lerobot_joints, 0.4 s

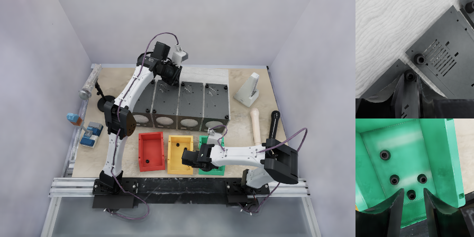R joints 72 85 46 -62 36 90, 120 -147 58, 52 -32 -80, -29 -94 19, 31. L joints -25 130 135 -57 23 11, 469 22 202, 34 -59 -73, -73 -65 19, 16. Camera -143 22 970, 47 -1 -88, 0 -100 1
{"right_j1.pos": 72.5, "right_j2.pos": 84.7, "right_j3.pos": 46.3, "right_j4.pos": -62.2, "right_j5.pos": 36.4, "right_j6.pos": 90.2, "right_grip.pos": 36, "left_j1.pos": -25.2, "left_j2.pos": 130.5, "left_j3.pos": 135.1, "left_j4.pos": -57.3, "left_j5.pos": 23.0, "left_j6.pos": 10.5, "left_grip.pos": 19}

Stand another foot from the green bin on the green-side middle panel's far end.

{"right_j1.pos": 73.2, "right_j2.pos": 87.3, "right_j3.pos": 44.9, "right_j4.pos": -63.2, "right_j5.pos": 39.5, "right_j6.pos": 91.5, "right_grip.pos": 36, "left_j1.pos": -24.5, "left_j2.pos": 128.2, "left_j3.pos": 132.4, "left_j4.pos": -54.0, "left_j5.pos": 24.4, "left_j6.pos": 12.1, "left_grip.pos": 13}
